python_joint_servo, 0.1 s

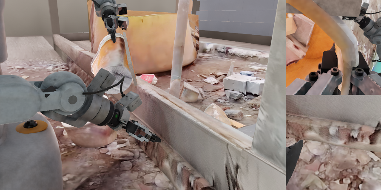R joints -87 68 24 116 19 -29 5, 422 -214 274, 80 13 -59, 16 -99 0, 92. L joints -58 -47 129 -75 -113 40 69, 459 187 497, -18 -81 -55, -32 -48 81, 10. Camera 128 -768 611, 41 85 -32, 90 -44 1
right.servo_j([-1.521, 1.187, 0.420, 2.017, 0.323, -0.512, 0.092])
right.gripper.move(0.092)
left.servo_j([-1.013, -0.812, 2.249, -1.305, -1.966, 0.697, 1.208])
left.gripper.move(0.010)

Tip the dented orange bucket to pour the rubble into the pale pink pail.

left.servo_j([-1.024, -0.706, 2.307, -1.342, -2.109, 0.669, 1.162])
left.gripper.move(0.000)
